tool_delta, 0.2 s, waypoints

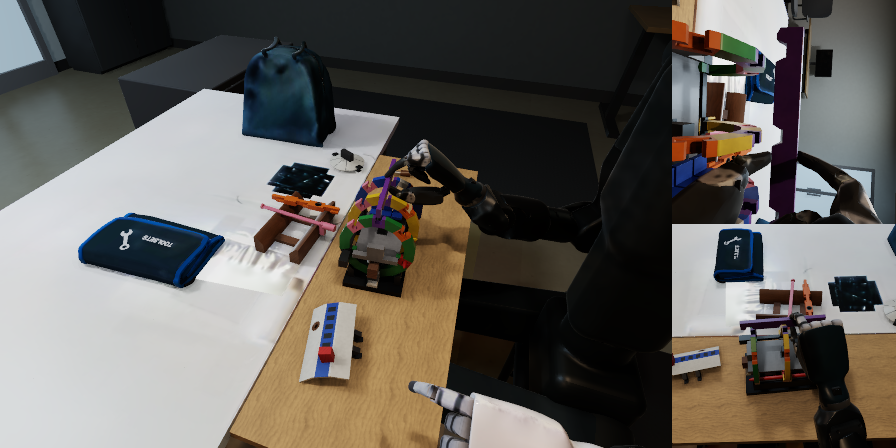R 93 388 594, -98 19 0, -19 -98 0, 20, tips 9 93 176, 9 134 187, -6 89 119, -24 94 123, -44 99 121. L 101 422 221, -60 49 63, -71 -69 -14, 37, tips -14 98 176, -12 157 180, 3 103 116, 23 104 115, 41 111 118. Camera 570, 0 63 77, 100 0 0

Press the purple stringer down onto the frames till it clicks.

R499496501500500500480t500500500i500500500r500500500 L500500500500500500505t500501500i500500500
